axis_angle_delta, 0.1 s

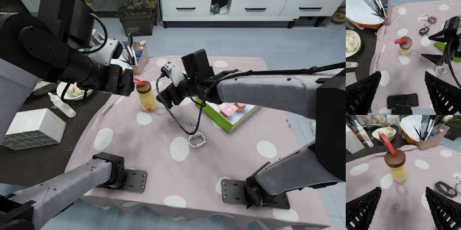R 306 87 140, 38 72 -58, 86 -50 -5, 92. L 209 207 262, 55 -4 -83, -10 -99 -2, 91. Camera -83 0 551, 56 10 -82, 11 -99 -5

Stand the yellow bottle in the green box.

right position: -0.3 2.7 1.5; rotation: 0.37 -0.54 0.76 8.0
left position: -1.1 -0.2 0.8; rotation: -0.39 -0.21 -0.90 1.3; gripper: 9.1
